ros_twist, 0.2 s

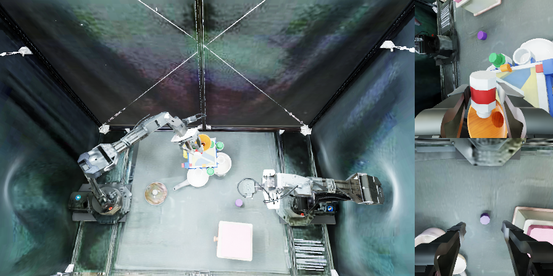R 10 -281 235, 0 0 -100, -100 -1 0, 49. L 193 21 249, -42 -59 -69, 7 73 -67, 34. Camera -188 -37 1241, 41 1 -91, 1 -100 -1

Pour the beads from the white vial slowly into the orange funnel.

right_twist: {linear: {x: -0.001, y: -0.001, z: 0.000}, angular: {x: 0.00, y: 0.00, z: 0.00}}
right_gripper: {position: 0.050}
left_twist: {linear: {x: 0.008, y: -0.005, z: 0.006}, angular: {x: 0.11, y: 0.20, z: 0.03}}
left_gripper: {position: 0.020}
